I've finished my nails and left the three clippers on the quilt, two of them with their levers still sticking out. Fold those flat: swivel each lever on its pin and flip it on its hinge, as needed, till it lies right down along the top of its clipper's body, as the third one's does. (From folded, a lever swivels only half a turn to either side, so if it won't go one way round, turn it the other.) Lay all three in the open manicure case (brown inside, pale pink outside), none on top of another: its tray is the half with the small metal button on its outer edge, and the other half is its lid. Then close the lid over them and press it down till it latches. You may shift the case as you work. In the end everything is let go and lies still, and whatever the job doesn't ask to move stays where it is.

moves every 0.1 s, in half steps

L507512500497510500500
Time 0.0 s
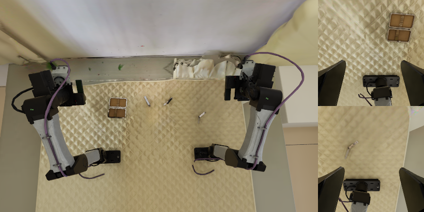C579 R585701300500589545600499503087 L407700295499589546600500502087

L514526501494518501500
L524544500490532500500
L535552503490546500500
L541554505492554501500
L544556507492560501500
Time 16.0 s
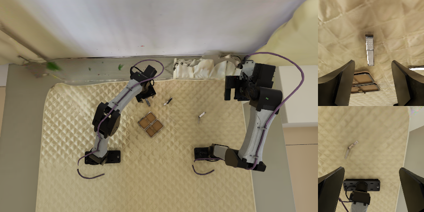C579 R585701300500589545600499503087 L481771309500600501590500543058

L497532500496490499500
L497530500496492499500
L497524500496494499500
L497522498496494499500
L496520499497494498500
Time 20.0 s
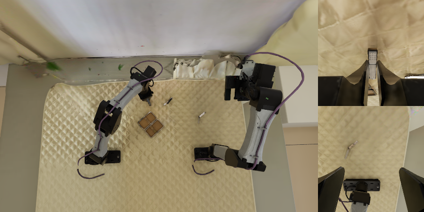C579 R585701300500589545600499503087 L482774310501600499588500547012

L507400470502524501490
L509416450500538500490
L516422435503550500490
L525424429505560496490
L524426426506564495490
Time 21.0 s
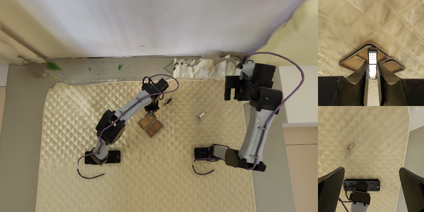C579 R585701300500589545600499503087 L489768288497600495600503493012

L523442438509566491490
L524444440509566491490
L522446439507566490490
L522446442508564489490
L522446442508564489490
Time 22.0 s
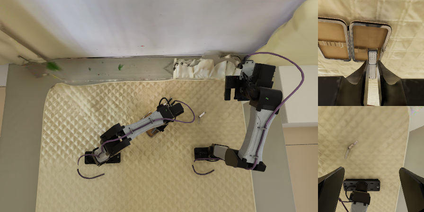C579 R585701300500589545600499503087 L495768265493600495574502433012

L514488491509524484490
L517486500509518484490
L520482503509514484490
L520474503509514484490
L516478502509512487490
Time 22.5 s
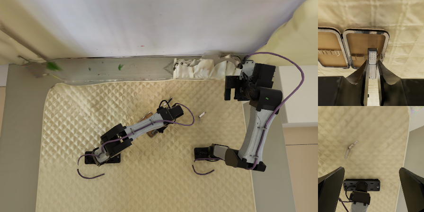C579 R585701300500589545600499503087 L496771265494600496571501429012

L513480499508512489490
L513484499508512489490
L514486498507512488490
L514484498507510488490
L516478499507510490490
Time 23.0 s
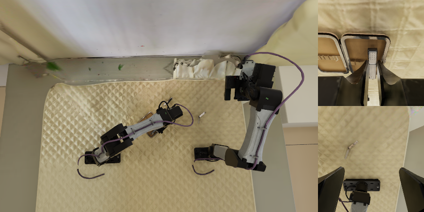C579 R585701300500589545600499503087 L495774265495600496571501429012

L517474500507510490490
L514472501507510490490
L516472499507510490490
L516472499507510490490
L514472501507510490490
L513472499507510490490
L513472499506510492490
L513472499506510492490
L513472499506510492490
L513472499506510492490
L513470499506510492490
L513472499506510492490
L512472501506508492490
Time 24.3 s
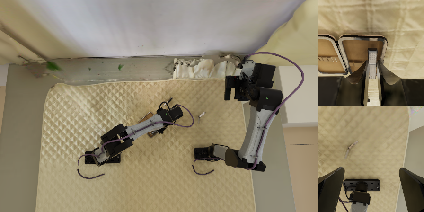C579 R585701300500589545600499503087 L496774264496600496570500428012

L510472503506508492490
L510472503506508492490
L510472503506506492490
L510472503506506492490
L510472503506506492490
L510472503506506492490
L510472503506506492490
L510472503506506492490
L510472503506506492490
L509476504506504492490
L505484504504502495490
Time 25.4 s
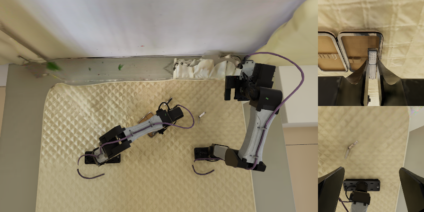C579 R585701300500589545600499503087 L497771264499600498568500426012

L502492504
L502496504
L502496504
L500498503
L500502503
L500508503
L498514503
L496518502
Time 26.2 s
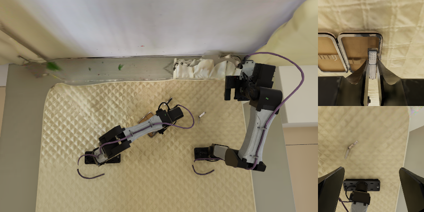C579 R585701300500589545600499503087 L497772264499600498568499426012

L496518502
L498514503
L499510504
L498508503
L498508503
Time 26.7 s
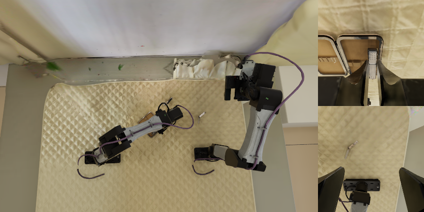C579 R585701300500589545600499503087 L497773264500600499567499426012

L496508502
L496508502
L496508502
L496506502
L496506502
L496506502
L496506502
L496506502
L496506502
L496506502
L498504503
L498504503
L499502502
hold
hold
L498502503
L498502503
L499502502
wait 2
L498502503
L498502503500500500514
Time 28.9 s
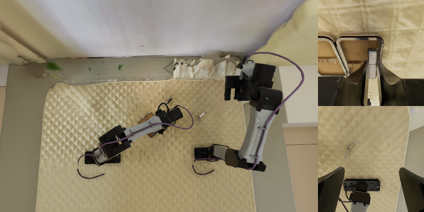C579 R585701300500589545600499503087 L497774264500600499567499426012

L499502502500500500508
L499502502500500500506
hold
hold
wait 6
R488522489506504499500 L498486499
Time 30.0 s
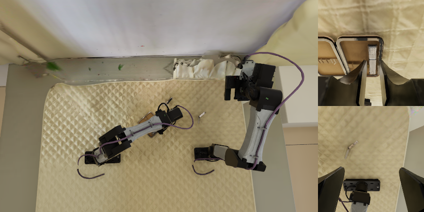C579 R585702300500589545600499503087 L497774264500600499567499426019

R475544480512508501500 L498470499
R465560470519512501500 L492452501500498500500
R460550476530516500500 L483434503500496500500
R465546487537518497500 L478420506500494500500
R479526505530516497500 L482430507501494498500
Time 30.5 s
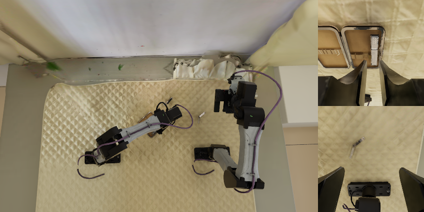C579 R577716290500587549600500499087 L496768265501600499568499427019

R482528507530520497491 L463438510502490501500
R480536507530522497491 L444446509500484503500
R470556490530522497494 L427444511500480503500
R479536495528520498500 L431454507499482504500
R483530500531522498490 L424460506499480504505
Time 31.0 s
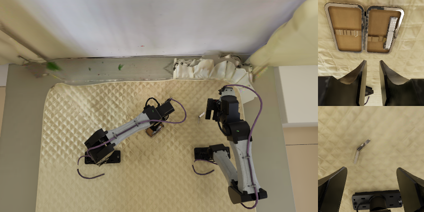C579 R570727285505581558600499494076 L488759269504600502574498433020

R480536500533524499490 L416466506499478504505
R471552492531524498494 L404466509499472504500
R481536496528524498500 L422468508500476503500
R486532499530528500491 L425468507500478503509
R484536498533532499491 L421470507500478503509
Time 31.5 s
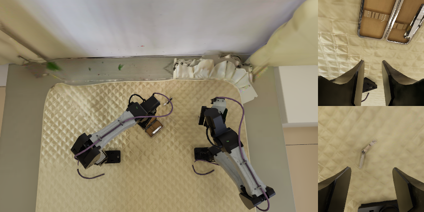C579 R564739280510575566599497489063 L475755272506600505583498444030

R477552488533530499494 L408468507499474504506
R486536495529528501500 L422470505499480504500
R494530501530532502491 L423470503499482504509
R494530501532532504491 L420472501499482504509
R488546493530528500494 L407470502499478504506
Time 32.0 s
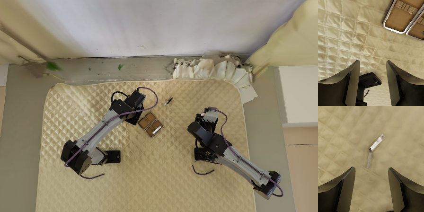C579 R558749275515567573598498482052 L460750276506599508591498458041

R494536498524524500500 L423472501499482504500
R504530505522524501491 L424472499499482504509
R506526509522520504491 L421472499496482505509
R504534508519514501494 L410470501498480503506
R502526507517510500500 L425474497498484503500
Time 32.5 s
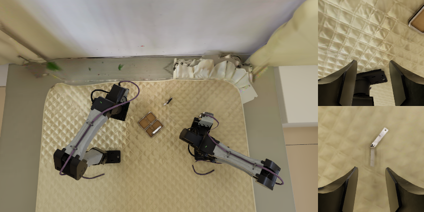C579 R556758273522562575596498474043 L445745281505599512596499473050

R504520508514508501500 L431472497498486503509
R505514511513506502500 L427472499498484503509
R507516510511506498500 L416466503499480502506
R507512510510504497500 L433466503500484500500
R507504510510504497500 L439460505503486500509
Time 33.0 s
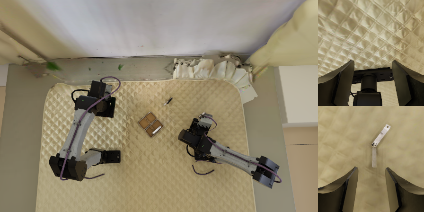C579 R556763273522561576596500472043 L430742283502599513599500487061

R509500509510504497500 L442460508503488500509
R510496507509504494500 L442460508504486498506
R512496507508504493500 L446462506502486497500
R512496507508502493500 L467470501501494498500
R512496507508502493500 L476472500500496497518
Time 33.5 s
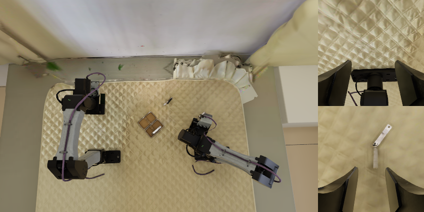C579 R555763273522561576596502471043 L419738285499599516600501497072

R512494507508502493500 L481476499500496497518
R514496505508502493500 L480478500500494497511
R514496505508502493500 L483480500500494497500
R514496505508502493500 L487482501
R514496505508502493500 L487482501498496496500
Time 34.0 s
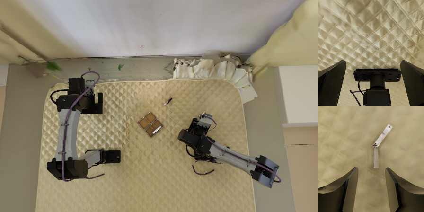C579 R555763274522561576596502471043 L415736286498598517600502501086

R514496505508502493500 L486482502498496496500
R515498503506502492500 L489484502498496496500
R515498503506502492500 L494488501496498495500
R515498503506502492500 L501492498496500495500
R514496505508502493500 L506494499496500495500
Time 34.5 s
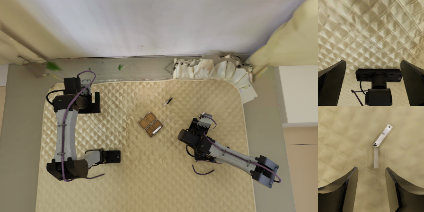C579 R555763274522561576596502471043 L412734286497598519600502503086

R514496505506502492500 L506494499496500495500
R515496503506502492500 L506494499496500495500
R515498503506502492500 L506494499496500495500
R514496505508502493500 L506494499496500495500
R515496503506502492500 L506494499496500495500
R515498503506502492500 L506494499496500495500
R515498503506502492500 L506496499
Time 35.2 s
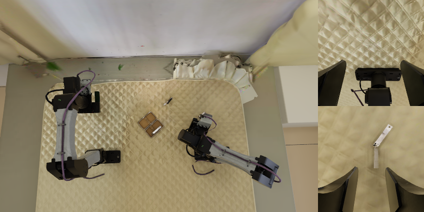C579 R555763274522561576596502471043 L413734287499598518600501502086

R515498503506502492500 L504500498
R515496503506502492500
R515496503506502492500
R515496503506502492500
R514496505506502492500
R514496505508502493500
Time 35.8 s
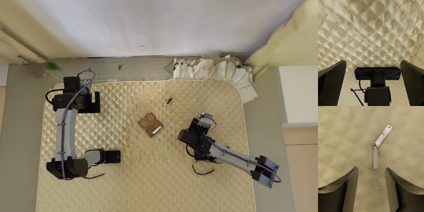C579 R555763274522561576596502471043 L413734286500599517600500502086

R512498504508502493500
R512498504505502494500
R512498504505502494500
R510498503505502494500
R512498501505502494500
R510498503505502494500
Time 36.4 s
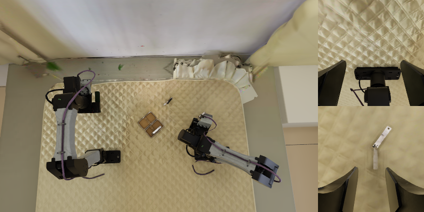C579 R555763274523560577596502471043 L413734286500599517600500502086

R510498503504500495500
R510498503504500495500
R510498503504500495500
R514506505503500492500
R516512509503500492500
R517520515503498492500
R513520519504498495500
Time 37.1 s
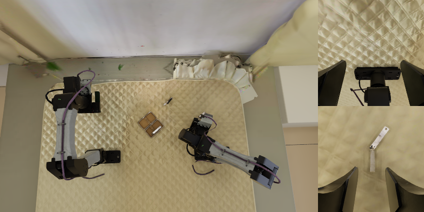C579 R557765275524559577595500470043 L413734286500599517600500502086

R507514518
R500510517
R497510515
R499514514
R500512510
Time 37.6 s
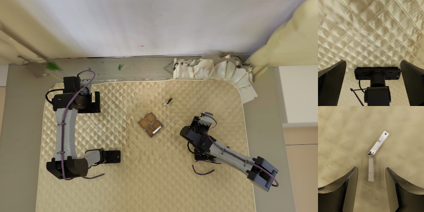C579 R558768277524558578595500470043 L413734286500599517600500502086

R500512510
R500514510
R500512507
R499508504
R498504503
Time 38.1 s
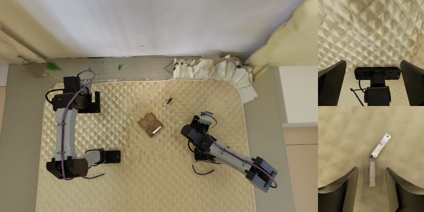C579 R558769279523558578596501471043 L413734286500599517600500502086

R499504502
R503506500
R503506500
R503506500
R503506500
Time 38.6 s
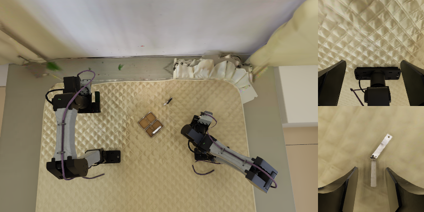C579 R558769279523557579596502471043 L413734286500599517600500502086

R503504500
R504504498
R504504498
R504506498
R504506498
R504506498
R504506498
R504506498
R504504498
R504504498
R504506498
R504506498
R504506498
R504506498
R504504498
R504504498
R504506498
R504506498
R504506498498500496460
R504506498498500496460
R503504500500500497475
R503504500498498499494
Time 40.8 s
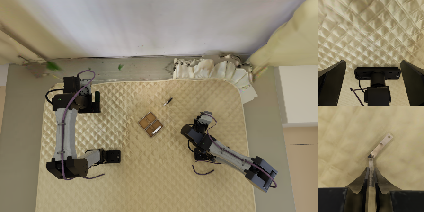C579 R558769279523557579596501471007 L413734286500599517600500502086

R503504500498498499494
R501504498498498499494
R504506498
R504506498
R504506498
R504506498
R504506498
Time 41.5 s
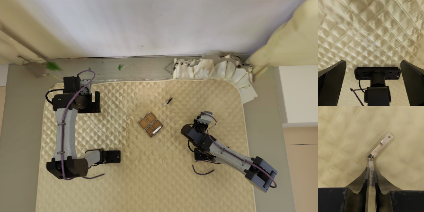C579 R558769279523557579596501471007 L413734286500599517600500502086

R502506497
R504506495
R504506495
R504506495
R504506495
R504506495
R504506495
R504506495
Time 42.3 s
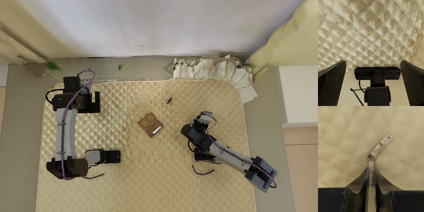C579 R558769279523557579596501472007 L413734286500599517600500502086

R504504495
R504504495
R504504495
R504504495
R504504495
R504504495
R504504495
R502504497
R501504496
R501504496
R501504496
R501504496
R501502498490500500494
R503502500483500503494
R502500504471500506494
R500500503462496507494
R497500500457494508494
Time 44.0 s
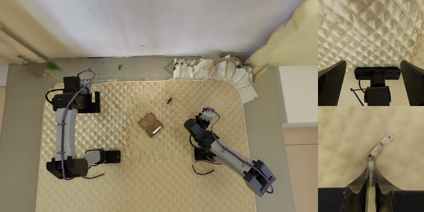C579 R559769281523566572594503467007 L413734286500599517600500502086

R493498500456490510494
R491498499453488510494
R491498499452488512494
R492498497452488512494
R492498497452490512494
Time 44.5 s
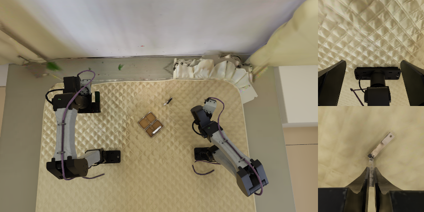C579 R560768283517584552595501467007 L413734286500599517600500502086

R492498497453490513494
R492498497453490513494
R494500495454492516494
R495504494454492516494
R496504495454492516494
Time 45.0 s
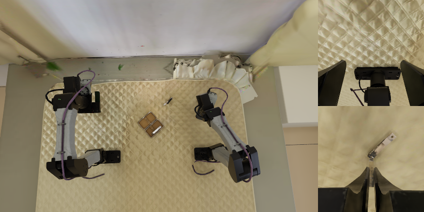C579 R561768285509596527595500468007 L413734286500599517600500502086

R496504495452492515494
R498504496456494513494
R501506496460494511494
R504506495471494509494
R505508496478496506494
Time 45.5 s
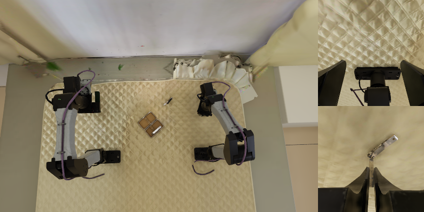C579 R561769287501600506595501470007 L413734286500599517600500502086

R507510498485496504494
R508510499487496501494
R507510498490496500494
R507510498491498499494
R507510498492498497494
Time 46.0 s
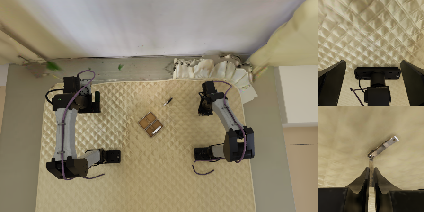C579 R561769287498600503595502470007 L413734286500599517600500502086

R507510498492498497494
R505510496492498497494
R505510496492498497494
R507510498492498497494
R507510498494498495494
R503510500494500495494
R499510502492500497494
R499510502492516497494
R500510503492532497494
R502510501494562498494
R502510501494586498494
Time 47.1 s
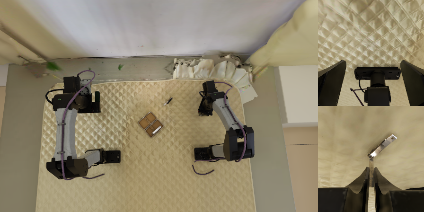C579 R561769287499600501590502457006 L413734286500599517600500502086

R502510501495602496494
R499510502497608498494
R499510502497596498494
R498510503498584499494
R498510503498556499494
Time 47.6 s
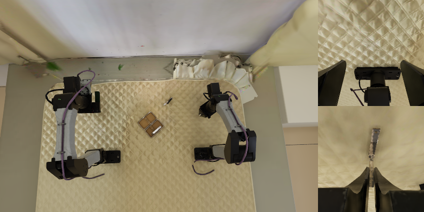C579 R562769286499600500554500416006 L413734286500599517600500502086

R498510503500534497494
R498510503500520497494
R499510504500512497494
R499510504500508497494
R499510504500506497494
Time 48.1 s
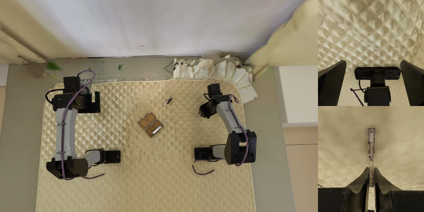C579 R562769286499600499546500411006 L413734286500599517600500502086

R499510504
R499510504
R499510504500504497518
R499510504500504497518
R499510504500504497515
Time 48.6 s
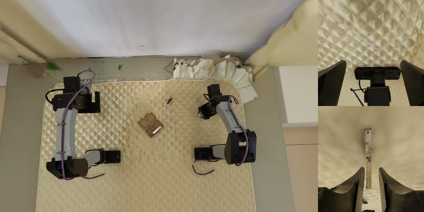C579 R562770285499600498545498411023 L413734286500599517600500502086

R499504512
R501500513
R501500513
R501500513
R499490512
R499480512
R494472508
R489462505
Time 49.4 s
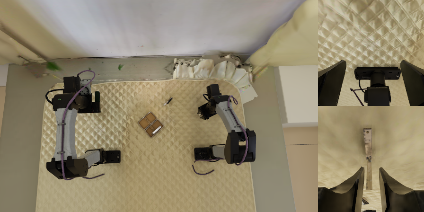C579 R561770284499600497544498410023 L413734286500599517600500502086

R482464501504498498500
R479464502506500499500
R479470502506500499500
R483474503506502499500
R484476501
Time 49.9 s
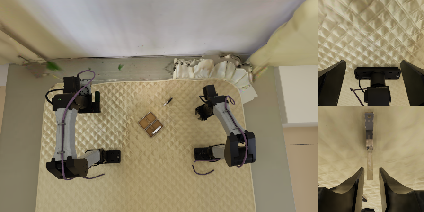C579 R557768283499600497546498411023 L413734286500599517600500502086

R486478499
R485480497
R486482495
R492484497
R498486496
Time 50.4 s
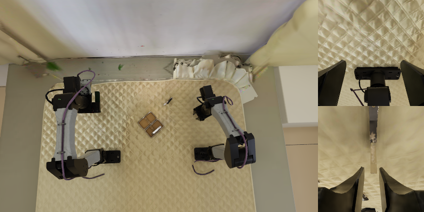C579 R555768283499600499545499411023 L413734286500599517600500502086

R500486497
R501486496
R501486496
R501486496
R501486496
R501486496
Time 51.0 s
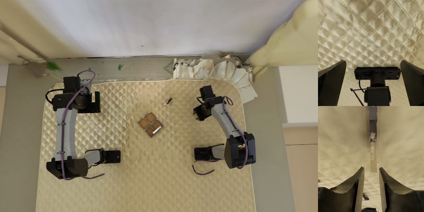C579 R555767283499600499545499411023 L413734286500599517600500502086

R502488497
R501492498
R502496501
R502496504
R502496504
R502496504
R501496506
R501496506
R501496506
R501496506
R501496506
R501496506
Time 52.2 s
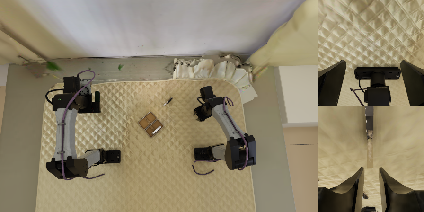C579 R555766282499600498545499411023 L413734286500599517600500502086

R501496506
R501496506
R502496507
R501496508
R500498507
R501498506503498500483
R501498506501498498483
R501498506503498500490
R501498506
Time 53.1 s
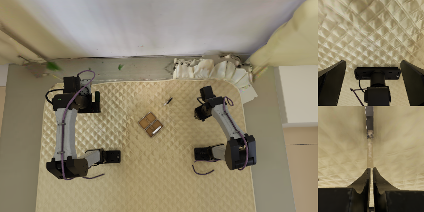C579 R555766282499600498545499411003 L413734286500599517600500502086

R501498506
R501498506
R509500509
R518500513
R529504518
R537508524503496500500
R540514527
R540520529501494498500
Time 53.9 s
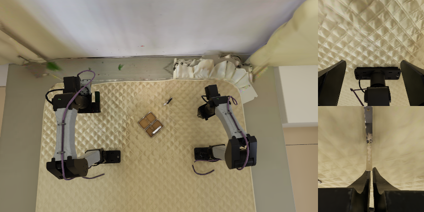C579 R560766284499600499544499410003 L413734286500599517600500502086

R541522532501494498500
R543522536503494500500
R538526535503494500500
R532532534504494501500
R520530527504494501500
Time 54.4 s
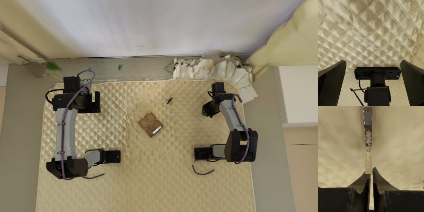C579 R566769287500600497545498411003 L413734286500599517600500502086

R513532522506494499500
R510534520
R509538514
R510542510
R511542505
